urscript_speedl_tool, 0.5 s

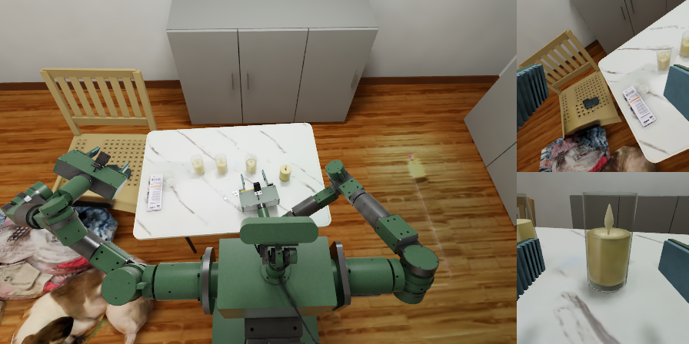R -17 1152 670, -24 6 97, 97 0 24, 86. L -429 772 503, -1 59 81, 85 43 -31, 86. Camera 1212, 1 86 51, 100 -1 0

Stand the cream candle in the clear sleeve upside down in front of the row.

speedl(in_tool([-0.011, 0.006, 0.039, 0.00, 0.00, 0.00]), a=5) # right
rq_move(0) # right
speedl(in_tool([0.000, 0.000, 0.000, 0.00, 0.00, 0.00]), a=5) # left
rq_move(0) # left
